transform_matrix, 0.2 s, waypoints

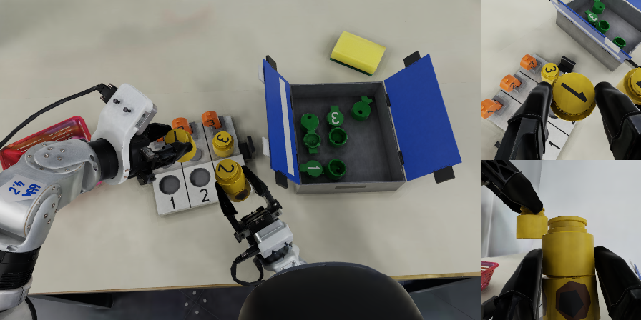R 280 57 159, 74 48 47, 48 -87 13, 40. L 328 137 209, 52 -63 -57, -72 -69 11, 31. Camera 76 54 682, 41 -2 -91, -4 -100 0
right matrix: -0.468 0.478 0.743 0.280 -0.128 -0.869 0.478 0.057 0.874 0.128 0.468 0.159; gripper: 0.040
left matrix: 0.464 -0.715 0.522 0.328 -0.354 -0.690 -0.631 0.137 0.812 0.108 -0.573 0.209; gripper: 0.031

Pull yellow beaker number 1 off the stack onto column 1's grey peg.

right matrix: -0.468 0.477 0.744 0.280 -0.127 -0.870 0.477 0.057 0.874 0.129 0.468 0.159; gripper: 0.000
left matrix: 0.499 -0.626 0.599 0.341 -0.318 -0.775 -0.546 0.151 0.806 0.082 -0.586 0.178; gripper: 0.000
